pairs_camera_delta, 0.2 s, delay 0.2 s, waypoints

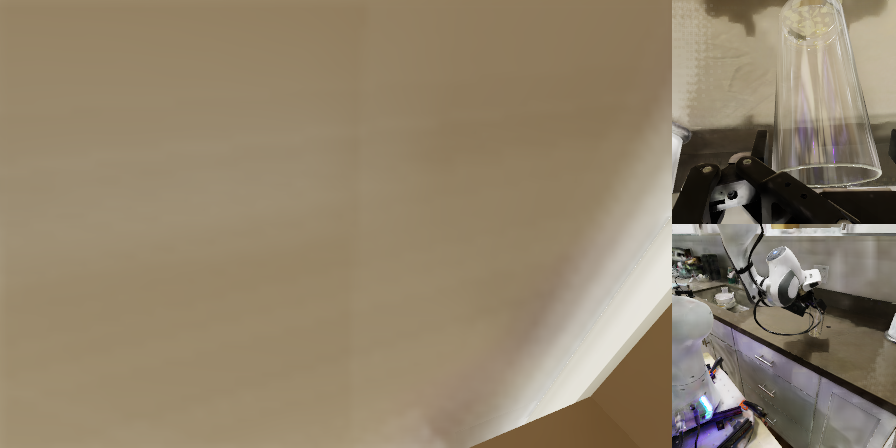R 114 169 1260, 66 54 52, -17 -57 81, 87. Camera 997, 0 -82 -58

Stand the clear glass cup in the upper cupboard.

position x=+12 y=+8 z=+7 rotation rx=+0.0 ry=+0.8 rz=+0.9 grip=+1
